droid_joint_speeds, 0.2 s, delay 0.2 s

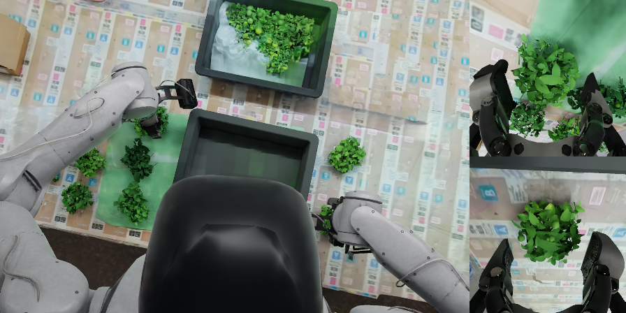R joints -80 -27 45 -128 -56 -30 78, 203 -244 52, 1 1 -100, 100 -5 1, 84. L joints 37 -51 -23 -84 39 -28 -76, 405 228 51, 0 -1 -100, -93 -37 0, 80. Camera 136 -7 1276, 16 2 -99, 11 -99 0

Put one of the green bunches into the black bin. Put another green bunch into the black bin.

[0.16, 0.06, -0.17, 0.00, 0.07, 0.07, -0.03, 0.77, -0.12, 0.04, 0.18, -0.01, -0.07, 0.10, 0.08, 0.81]
